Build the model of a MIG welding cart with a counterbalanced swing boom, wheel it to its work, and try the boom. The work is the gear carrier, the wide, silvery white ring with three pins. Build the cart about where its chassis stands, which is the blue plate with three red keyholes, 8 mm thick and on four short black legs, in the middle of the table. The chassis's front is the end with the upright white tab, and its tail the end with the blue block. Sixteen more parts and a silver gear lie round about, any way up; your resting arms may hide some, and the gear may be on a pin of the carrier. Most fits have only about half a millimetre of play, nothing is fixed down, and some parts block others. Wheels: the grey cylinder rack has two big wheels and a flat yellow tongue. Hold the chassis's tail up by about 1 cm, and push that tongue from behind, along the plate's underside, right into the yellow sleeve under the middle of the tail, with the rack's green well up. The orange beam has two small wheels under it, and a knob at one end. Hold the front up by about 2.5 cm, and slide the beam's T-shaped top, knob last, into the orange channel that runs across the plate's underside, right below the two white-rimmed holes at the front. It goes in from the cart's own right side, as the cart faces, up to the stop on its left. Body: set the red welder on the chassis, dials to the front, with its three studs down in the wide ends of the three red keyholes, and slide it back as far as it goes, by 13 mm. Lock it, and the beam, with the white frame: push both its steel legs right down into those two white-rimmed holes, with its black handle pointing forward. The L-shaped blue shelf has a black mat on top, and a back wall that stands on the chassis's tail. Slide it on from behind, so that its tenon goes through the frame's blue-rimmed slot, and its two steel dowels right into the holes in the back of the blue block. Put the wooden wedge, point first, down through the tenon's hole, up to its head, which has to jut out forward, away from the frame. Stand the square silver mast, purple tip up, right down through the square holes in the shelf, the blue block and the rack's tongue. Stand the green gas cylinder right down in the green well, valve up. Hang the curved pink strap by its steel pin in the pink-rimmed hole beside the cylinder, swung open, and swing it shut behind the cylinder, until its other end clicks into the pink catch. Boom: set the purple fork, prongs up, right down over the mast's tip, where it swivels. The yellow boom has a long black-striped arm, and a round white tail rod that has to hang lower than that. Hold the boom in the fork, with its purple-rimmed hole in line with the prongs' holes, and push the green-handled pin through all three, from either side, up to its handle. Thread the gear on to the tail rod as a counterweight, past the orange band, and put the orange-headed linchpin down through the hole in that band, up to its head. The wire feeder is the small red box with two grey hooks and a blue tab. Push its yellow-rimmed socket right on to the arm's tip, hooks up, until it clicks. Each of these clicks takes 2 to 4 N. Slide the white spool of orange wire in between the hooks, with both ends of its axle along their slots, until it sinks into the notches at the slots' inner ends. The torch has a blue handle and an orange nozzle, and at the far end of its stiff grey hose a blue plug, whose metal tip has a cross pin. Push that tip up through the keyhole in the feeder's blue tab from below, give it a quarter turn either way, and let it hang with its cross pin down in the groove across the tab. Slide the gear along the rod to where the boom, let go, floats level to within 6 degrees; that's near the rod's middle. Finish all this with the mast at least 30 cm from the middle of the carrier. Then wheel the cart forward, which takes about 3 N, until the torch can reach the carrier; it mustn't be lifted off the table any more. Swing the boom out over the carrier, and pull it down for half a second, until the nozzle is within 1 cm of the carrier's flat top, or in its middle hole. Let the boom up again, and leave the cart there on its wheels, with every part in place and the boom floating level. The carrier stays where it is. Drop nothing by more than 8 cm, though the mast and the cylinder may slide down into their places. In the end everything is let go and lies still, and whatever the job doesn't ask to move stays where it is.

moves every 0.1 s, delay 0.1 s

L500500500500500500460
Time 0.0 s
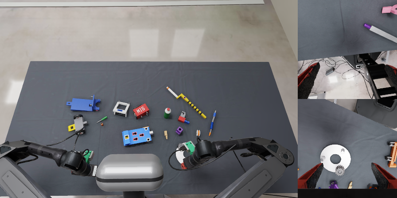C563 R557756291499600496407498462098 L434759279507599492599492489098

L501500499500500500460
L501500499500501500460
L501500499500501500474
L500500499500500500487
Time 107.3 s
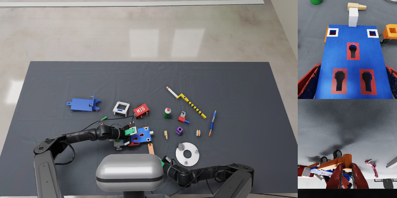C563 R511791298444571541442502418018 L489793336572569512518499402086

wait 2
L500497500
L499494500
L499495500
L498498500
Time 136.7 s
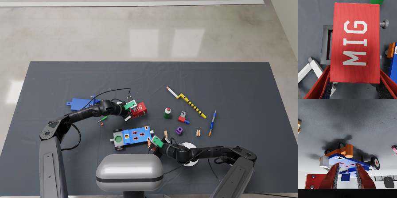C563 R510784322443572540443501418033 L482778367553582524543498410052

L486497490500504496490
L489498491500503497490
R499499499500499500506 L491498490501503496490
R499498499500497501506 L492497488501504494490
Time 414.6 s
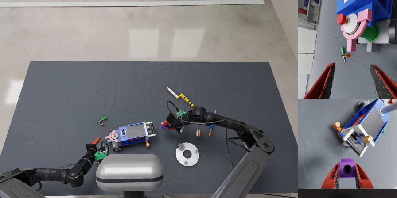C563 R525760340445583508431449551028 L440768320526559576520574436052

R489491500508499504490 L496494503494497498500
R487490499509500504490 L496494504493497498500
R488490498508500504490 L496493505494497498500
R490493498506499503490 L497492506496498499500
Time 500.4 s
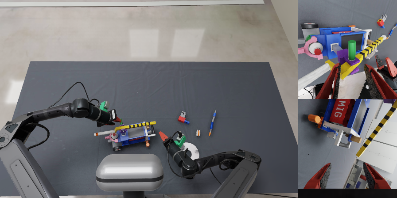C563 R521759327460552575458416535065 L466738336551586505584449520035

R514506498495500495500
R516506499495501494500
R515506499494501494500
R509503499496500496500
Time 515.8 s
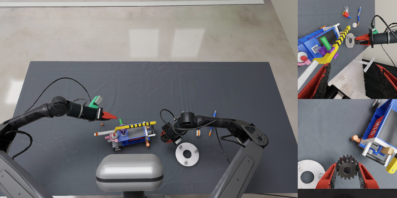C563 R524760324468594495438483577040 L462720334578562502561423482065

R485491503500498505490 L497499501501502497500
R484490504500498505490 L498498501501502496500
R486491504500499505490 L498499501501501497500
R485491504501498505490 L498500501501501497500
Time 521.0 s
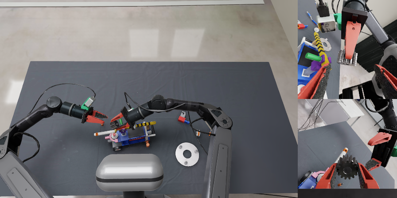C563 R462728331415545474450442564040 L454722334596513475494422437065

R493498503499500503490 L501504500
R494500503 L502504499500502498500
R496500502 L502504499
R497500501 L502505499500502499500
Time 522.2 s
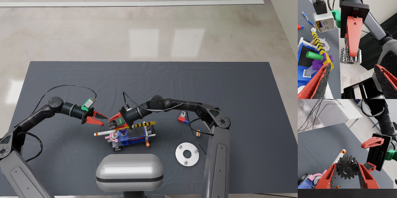C563 R460728331414543473451441564040 L453725333595509470487425435065

L502504499500502498500
L502504499
L503503500
L502502499
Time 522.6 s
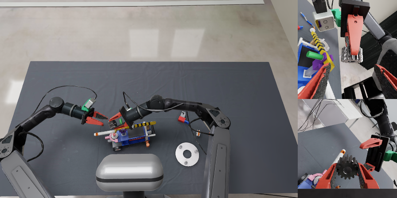C563 R459727332413543473451441564040 L453726333595508469485425435065

L502502499
L502501499
L502501499
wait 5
L504500499
L508500498501500500500
L510500497
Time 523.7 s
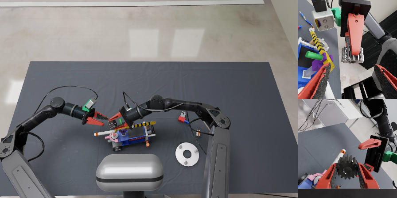C563 R459727332413543474451441564040 L454726333595507469485425435065

L510500496501500500500
L509500497
L507500497501500500500
L507500497
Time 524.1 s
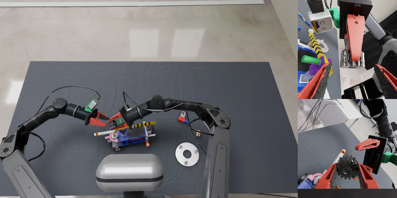C563 R459727332413543474451441564040 L457726332595507469484426435065

L507501497
L507501498
L506501498
L505501498
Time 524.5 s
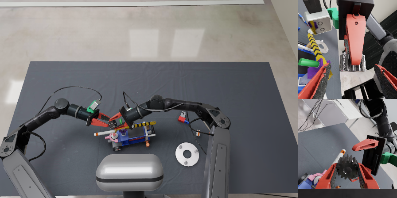C563 R459727332413543474451441564040 L459726331595507469484426435065

L505501498
L505501498
L505501498
L504501499
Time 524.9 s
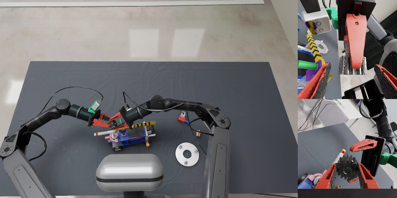C563 R459727332413543474451441564040 L461726331595507469484426434065

L504500499
L504500499
L503501498
L503501499
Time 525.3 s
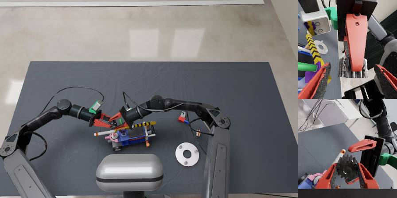C563 R459727332413543474451441564040 L462726331595507469484426434065

L503501499
L503501499
L503501499
L503501499
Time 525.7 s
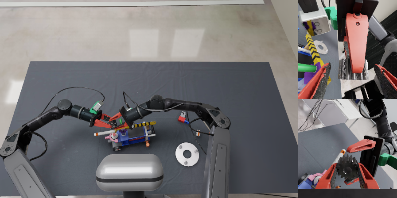C563 R459727332413543474451441564040 L463726330595507469484426434065

L504500499
L504500498
L503501498
L502501499
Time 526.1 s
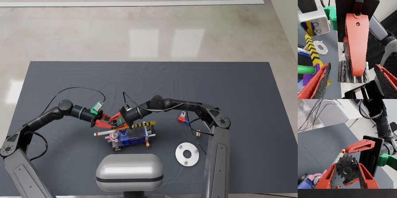C563 R459727332413543474451441564040 L464726330595507469484427434065

hold
L501500500500499500460
L501500500500499500460
L500500500500500500460
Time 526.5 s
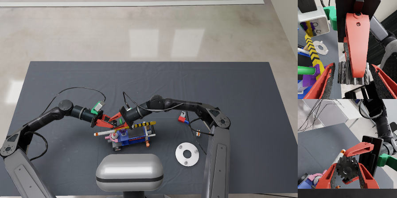C563 R459727332413543474451441564040 L464726330595507469484427434052

L500500500500500500460
L499500500500500500460
L499500500500500500460
hold
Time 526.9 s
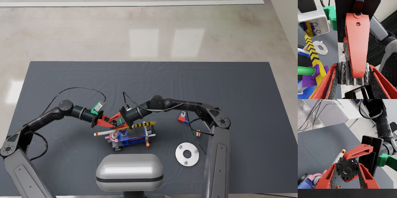C563 R459727332413543473451441564040 L464726330595507469484427434042

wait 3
R500500500500500500524
R500500500500500500524
R500500500500500500521
R500501499500500499505
L501497501
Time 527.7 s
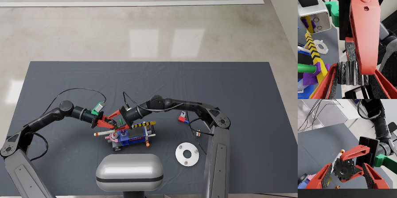C563 R459727332413542474452441564063 L464728329595508469484426434042

L500497501
L500498501
R505497501
R511492503
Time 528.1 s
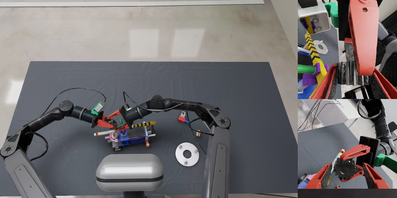C563 R459727332413542474452441564063 L464727330595507469484426434042

R518486506
R524483508
R522485507500501500477
R519487506500500500477
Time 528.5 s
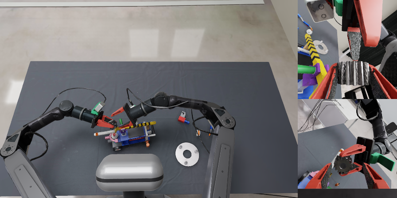C563 R464723333413542474451441564063 L464727330595507469484426434042

R511493503500500500486
R505497502
R502500501
hold
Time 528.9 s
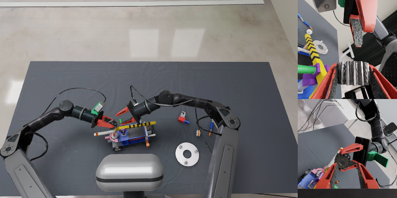C563 R469719335413542474451440564041 L464727330595507469484426434042

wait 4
L488501500501500502490
L459503500502500506490
L423505497502500511490
L398505496502497514490
L400504492501495514490
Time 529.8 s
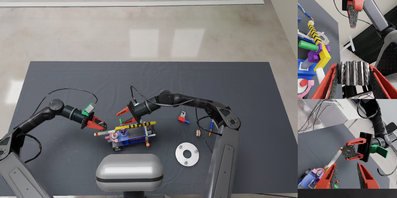C563 R469719335413542474451440564041 L447729327592517465488426434042

L428501491500495510490
L465500495500497505490
L490500499
hold
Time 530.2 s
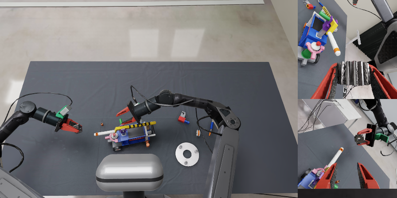C563 R469719335413542474451440564041 L423729325592527471501426433042

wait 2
L505518497499500505490
L515556490498499515490
L524582482499498520490
L521572479499500515490
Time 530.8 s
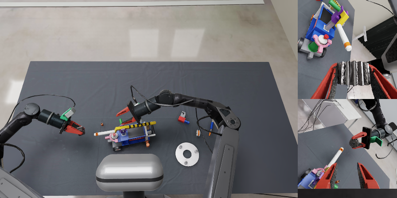C563 R469719335413542474451440564041 L426742324587541473513427433042

L511535485498501506490
L504510495
L501502500
L501501500
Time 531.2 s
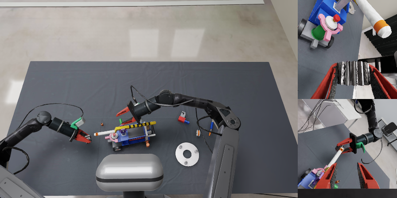C563 R469719335413542474451440564041 L430755319583548471519427434042

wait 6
R521520512489506496500
R571564531466519488500
R618602538447530482500
R590574527465523488500
R564548511478515492500
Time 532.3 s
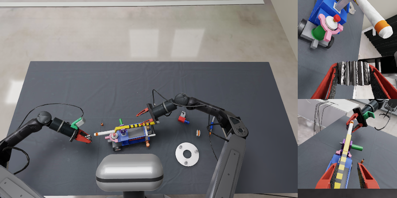C563 R496744343415545474464484592041 L430756319583548471519427434042

R524517501489506497500
R512511501495503499500
R503502502
R500499502
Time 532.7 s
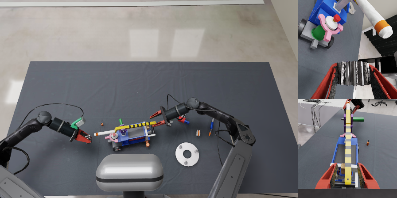C563 R507752344415546476472499596041 L430756319583548471519427434042

hold
hold
hold
hold
hold
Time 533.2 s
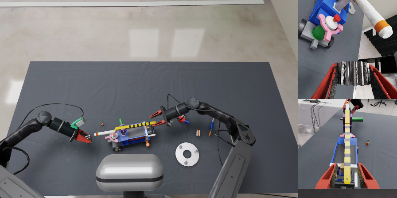C563 R507752345414546476473499596041 L430756319583548471519427434042

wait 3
R496502499
R493504498
R490505497
R491505496
R492506496
R493505496
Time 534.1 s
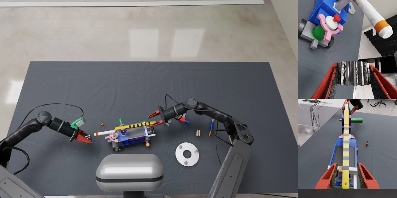C563 R504753345414546476473499596041 L430756319583548471519427434042

R493505496
R493504496
R494504496
R494504496
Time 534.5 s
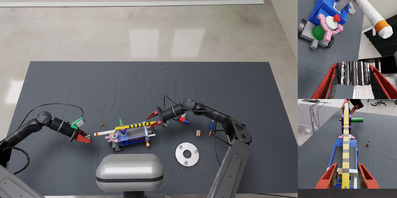C563 R502754344414546476473499596041 L430756319583548471519427434042

R495504496
R495504496
R495503497
R495503497
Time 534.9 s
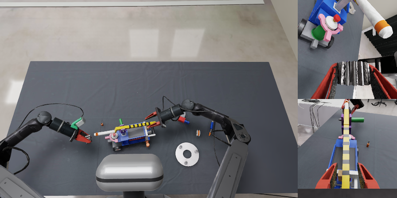C563 R501755344414546476473499596041 L430756319583548471519427434042

R496503497
R497503497
R497503497
R496503497
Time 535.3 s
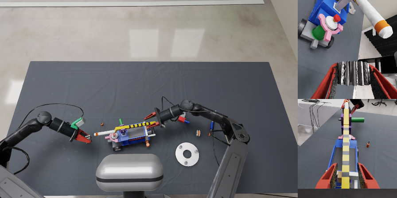C563 R500755343414546476473499596041 L430756319583548471519427434042

R496503496
R496503496
R498502497
R497502497
